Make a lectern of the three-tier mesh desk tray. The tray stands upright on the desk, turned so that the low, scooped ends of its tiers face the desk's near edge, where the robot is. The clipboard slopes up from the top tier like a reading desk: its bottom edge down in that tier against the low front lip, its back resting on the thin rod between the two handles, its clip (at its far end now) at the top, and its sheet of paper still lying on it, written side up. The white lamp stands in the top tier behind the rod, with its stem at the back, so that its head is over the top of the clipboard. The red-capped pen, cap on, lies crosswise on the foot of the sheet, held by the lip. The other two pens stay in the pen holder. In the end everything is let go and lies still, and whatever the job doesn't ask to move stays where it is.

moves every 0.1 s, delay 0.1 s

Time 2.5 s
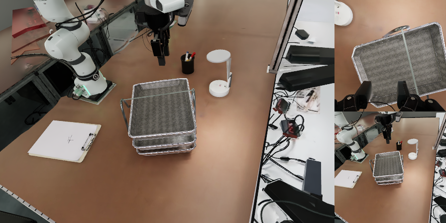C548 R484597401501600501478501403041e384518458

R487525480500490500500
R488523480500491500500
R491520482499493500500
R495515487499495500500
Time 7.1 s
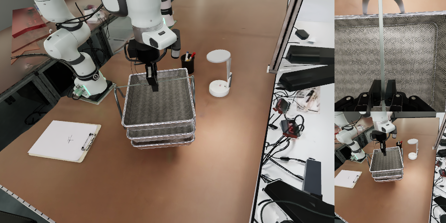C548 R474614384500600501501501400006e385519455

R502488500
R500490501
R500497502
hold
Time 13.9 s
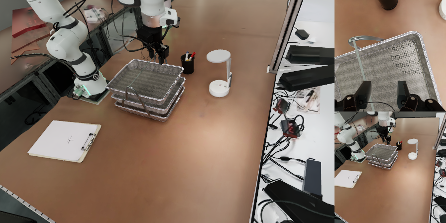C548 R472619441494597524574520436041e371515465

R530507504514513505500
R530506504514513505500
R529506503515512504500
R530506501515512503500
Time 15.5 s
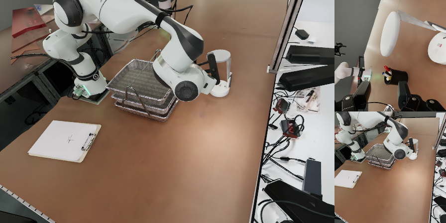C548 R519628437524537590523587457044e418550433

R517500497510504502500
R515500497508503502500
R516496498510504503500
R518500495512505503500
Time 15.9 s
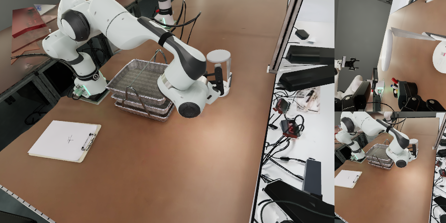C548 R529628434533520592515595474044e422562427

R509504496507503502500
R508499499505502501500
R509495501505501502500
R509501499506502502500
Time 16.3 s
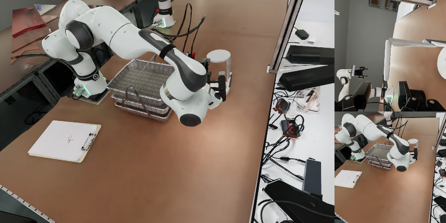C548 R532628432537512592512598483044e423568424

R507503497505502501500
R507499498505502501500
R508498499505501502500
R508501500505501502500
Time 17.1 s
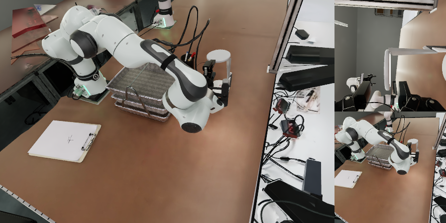C548 R538629431541503591508599493044e424574422

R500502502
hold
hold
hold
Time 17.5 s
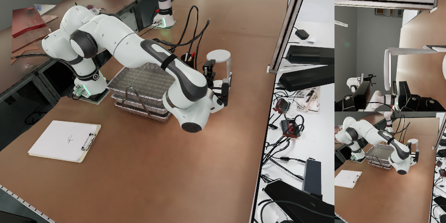C548 R538629431541503591508599493044e424574423

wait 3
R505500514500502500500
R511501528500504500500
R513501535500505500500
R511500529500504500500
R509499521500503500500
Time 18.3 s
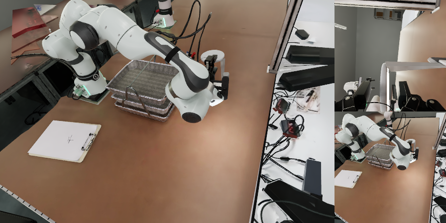C548 R542629441544503590507599493044e425568427

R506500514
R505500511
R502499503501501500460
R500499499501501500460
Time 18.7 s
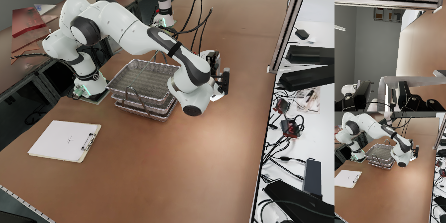C548 R545629448546504589507599492044e425565430

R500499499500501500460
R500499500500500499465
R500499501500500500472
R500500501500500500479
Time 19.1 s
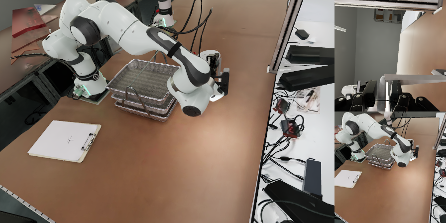C548 R545629447547503588507599493022e425565430

R500500500500500500485
R500501500500500500487
R500501500500500500487
R500501500500500500487
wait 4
R500480500
R500459500
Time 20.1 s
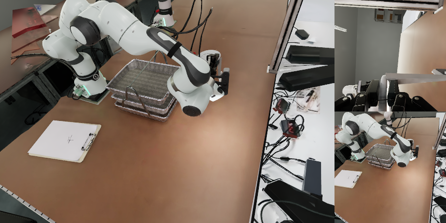C548 R545629448547503588507599493013e425565430

R499457500
R499473500
R499497501
hold
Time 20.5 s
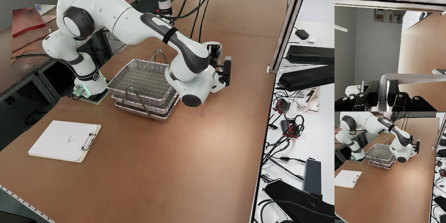C548 R545618448547504588507599492013e422558431

R501490499
R500489499
R499492500
R500496500
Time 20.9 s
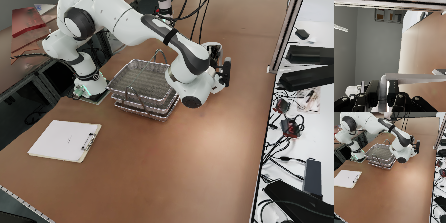C548 R545618448547503588507599492013e423558431

R500497500
R500498500
hold
hold
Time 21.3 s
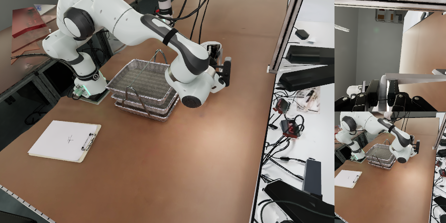C548 R545617448547503588507599493013e422558431

hold
R493483497500498498490
R485467495500496496490
R478452491499494495490
R476451492499494495490
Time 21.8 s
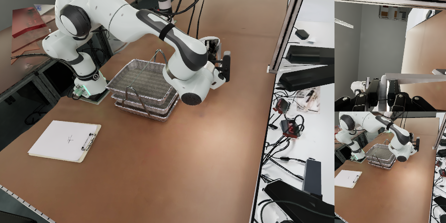C548 R542610447544501590511599494013e421556431

R478450495499493494490
R479450495498493494490
R481451497497494493490
R483452498496495493490
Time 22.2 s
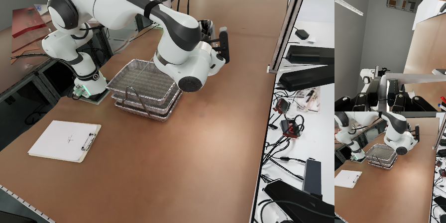C548 R532588444535499594521598493013e415548431

R478469497497498496490
R473483493
R469492490500502501490
R469495489500502502490
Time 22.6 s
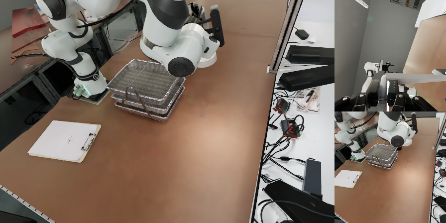C548 R521572441532500595527596491013e407540433

R469498490500503503490
R468501490501503504490
R467503488501504504490
R467502488500503504490
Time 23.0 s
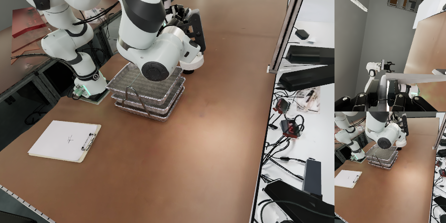C548 R508571436536501593521597491013e398532435

R467502489500503504490
R468502488501503504490
R468503488502504504490
R468503488501503504490
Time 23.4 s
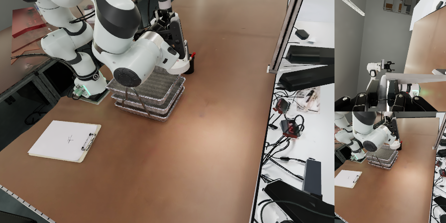C548 R494571431540502592515599491013e391527438

R469508489501503504490
R471513489501503504490
R474515491501503503490
R484523496
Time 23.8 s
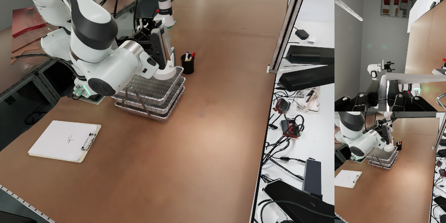C548 R482575426545502589508599493013e386525439

R493529500
R500524501
R500519499
R499515499
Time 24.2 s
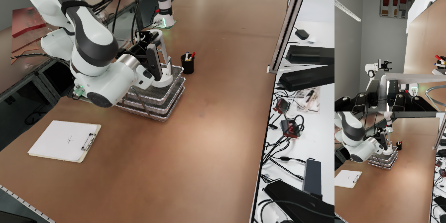C548 R479585426545502589508599493013e386525437

R498513500
R499514500
R499512499
R499512500
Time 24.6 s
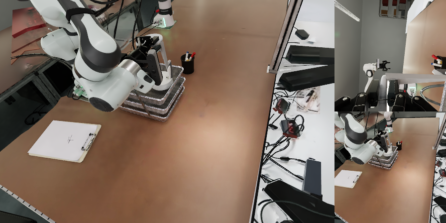C548 R478589426545503589508599493013e387527436

R499508500
R499506500
R499507499
R499509499
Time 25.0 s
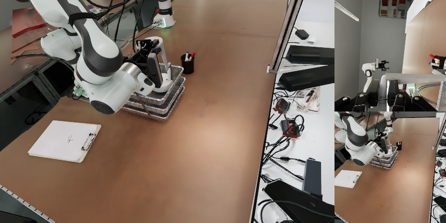C548 R478593426545503589508599493013e388527435

R500507499
R500507500
R500507500
R500506500
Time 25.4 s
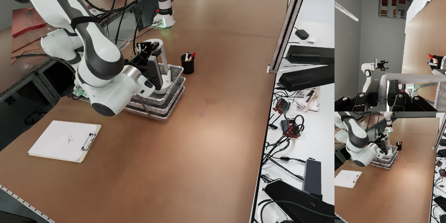C548 R478595426545503589508599493013e388528434

R500503499500500500527
R500501499499500500527
R500501499499500500527
R500502499499500501521
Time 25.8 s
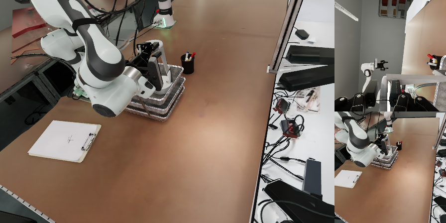C548 R478596426545503589508599493020e388528434

R500503499500500501514
R500503500500500500508
hold
hold
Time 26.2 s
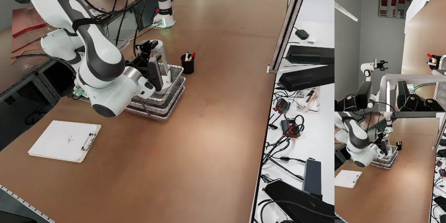C548 R478597426545503589508599493041e389528434

hold
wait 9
R493499486
R486498473
R482498467
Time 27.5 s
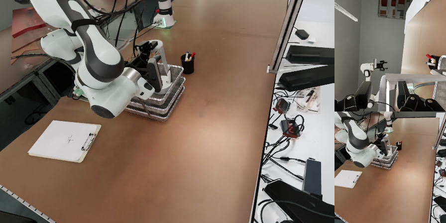C548 R477597425546503589508599493041e389528434

R482500470499500501500
R484503473
R482501472498501502500
R477508476495504504500
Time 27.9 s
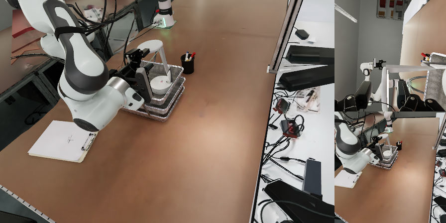C548 R469597410547505588507599491041e387531428

R474516483490508506500
R473519490488510508500
R473519493488510508500
R474521492489509508505
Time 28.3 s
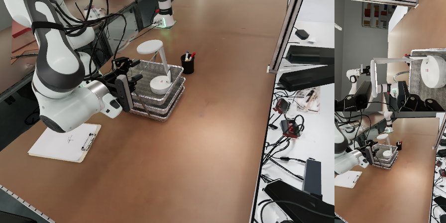C548 R460602402554519582497598479041e382528431

R475522491490509509505
R474522491490510509506
R474522492490510509500
R474522493491509510500
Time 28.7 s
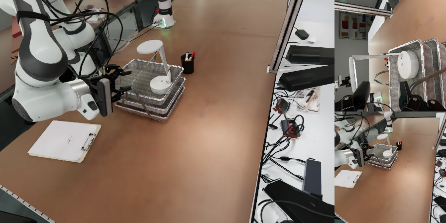C548 R447612397562541567479591464046e374521441

R474522492492509511500
R475523491493509511500
R474523492493509511500
R474523493494509511500
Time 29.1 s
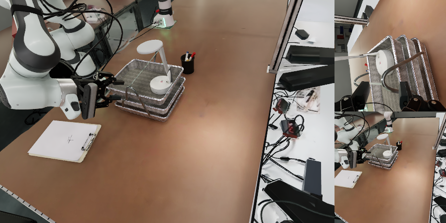C548 R436622393562558553460582458047e368517449

R474523493494509512500
R474523493495508512500
R475524493496508513500
R475525494497509513500
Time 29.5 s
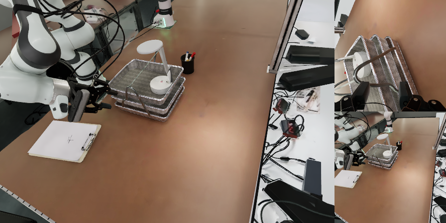C548 R427630390558570541444571458047e364516455

R475525494498509514500
R475524494498509514500
R475523493498509514500
R475524494498510513500
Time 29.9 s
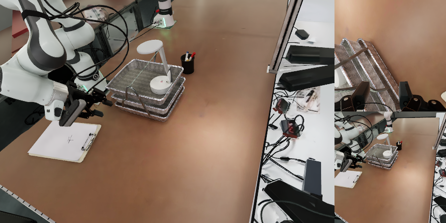C548 R415642386546583531423555467047e362515457

R474524494498510513500
R474524493497511513500
R475524492497511513500
R474524493497512513500
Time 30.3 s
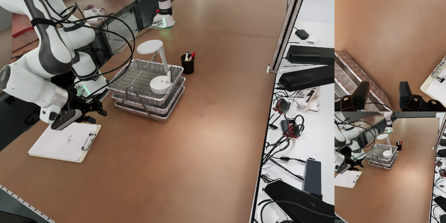C548 R405651384535591523411540477047e362515457

R474524492497512513500
R474524492496513513500
R474524492496513513500
R485514495497507507500
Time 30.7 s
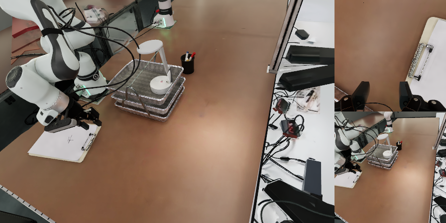C548 R393662380519597512402520496047e363516455

R487511495497507506500
R485511493497509507500
R482515495497508508500
R491510497498505505500
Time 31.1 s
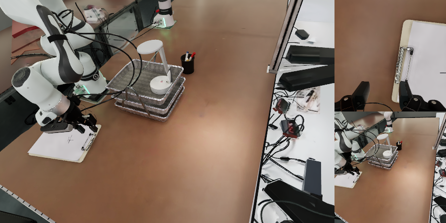C548 R386667378510599506401510507047e364516453

R493506497498504503500
R492505497498505504500
R490507497498505504500
R493507497498504503500
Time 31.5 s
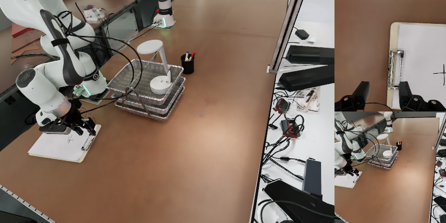C548 R383670377505600503401505514047e365517451

R494505498499503503500
R493505498499503503500
R494505497499503503500
R494505497498503502500
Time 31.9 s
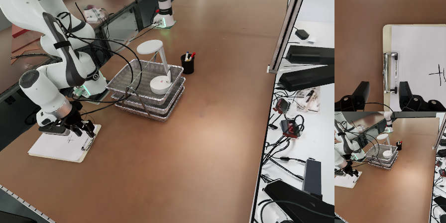C548 R381672376502600501402501519047e366517450

R496503499
hold
hold
hold
